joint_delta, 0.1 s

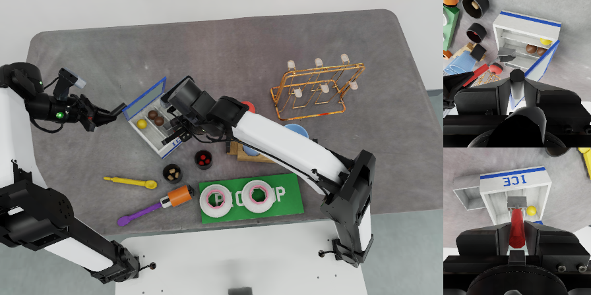R joints 52 120 112 -47 1 16, 339 121 164, 36 45 -82, -60 78 17, 17. L joints 18 106 101 -85 42 62, 365 297 196, 19 -63 -75, 72 61 -33, 17. Camera 35 33 796, 35 -2 -94, -8 -100 -1

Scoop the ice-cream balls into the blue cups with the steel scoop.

R500499499512492500483 L500500500500500500494
